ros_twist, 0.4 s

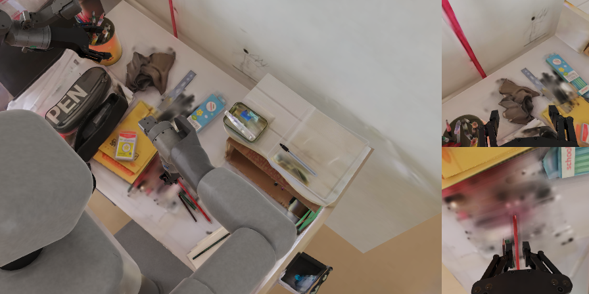R 295 89 50, 1 1 -100, 100 -9 1, 15. L 362 431 238, 74 -32 -59, -40 -92 -1, 72. Camera 123 -260 1218, 25 27 -93, 73 -68 0

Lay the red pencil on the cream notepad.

right_twist: {linear: {x: -0.002, y: 0.000, z: -0.069}, angular: {x: 0.00, y: 0.00, z: -0.02}}
right_gripper: {position: 0.016}
left_twist: {linear: {x: 0.000, y: 0.000, z: 0.000}, angular: {x: 0.00, y: 0.00, z: 0.00}}
left_gripper: {position: 0.072}
